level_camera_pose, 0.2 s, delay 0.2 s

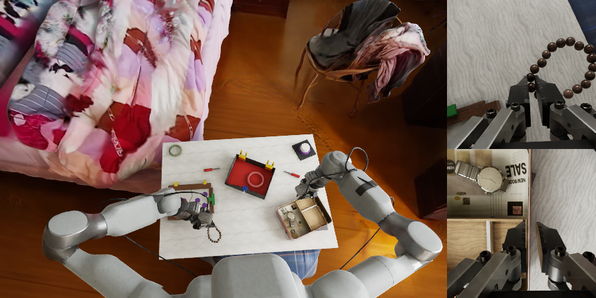R 331 1280 382, -24 97 -11, -41 0 91, 13. L -56 1283 259, 50 86 -11, -20 0 -98, 7. Camera 1391, -1 90 44, 100 1 0
R583820346476597489459500591013 L486821315550586489480500402007

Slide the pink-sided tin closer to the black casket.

R583820346476597489459500591014 L485820316549586486472500404000
